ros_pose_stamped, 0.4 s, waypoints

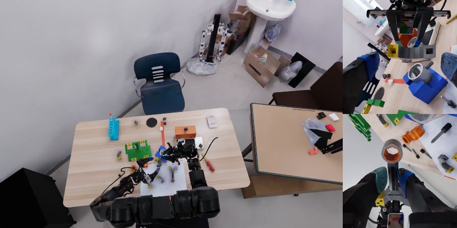R 300 9 140, 10 86 -49, -62 -33 -71, 13. L 250 49 167, 48 -88 1, -61 -34 -71, 75. Camera -42 -37 1251, 50 -3 -87, -11 -99 -2
right_pose: {position: {x: 0.2998, y: 0.0087, z: 0.1401}, orientation: {x: -0.807, y: 0.309, z: 0.123, w: 0.488}}
right_gripper: {position: 0.0128}
left_pose: {position: {x: 0.2498, y: 0.0487, z: 0.1666}, orientation: {x: 0.421, y: -0.565, z: 0.703, w: 0.098}}
left_gripper: {position: 0.0753}

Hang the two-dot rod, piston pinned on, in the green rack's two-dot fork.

right_pose: {position: {x: 0.2998, y: 0.0087, z: 0.1402}, orientation: {x: -0.807, y: 0.309, z: 0.123, w: 0.488}}
right_gripper: {position: 0.0000}
left_pose: {position: {x: 0.2545, y: 0.0373, z: 0.1651}, orientation: {x: 0.424, y: -0.567, z: 0.699, w: 0.100}}
left_gripper: {position: 0.0764}
